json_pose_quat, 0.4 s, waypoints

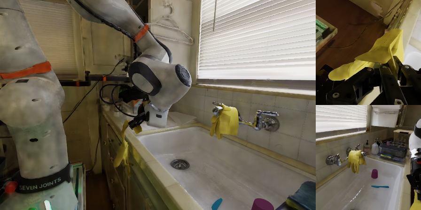R 291 129 305, -21 75 -62, 84 47 28, 10. Camera 108 -502 518, 42 89 -19, 91 -42 0
{"arm": {"position": [0.291, 0.129, 0.305], "rotation": [0.292, -0.405, -0.805, -0.320], "gripper": 0.010}}

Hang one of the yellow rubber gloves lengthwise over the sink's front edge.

{"arm": {"position": [0.350, 0.134, 0.257], "rotation": [0.247, -0.403, -0.807, -0.355], "gripper": 0.000}}
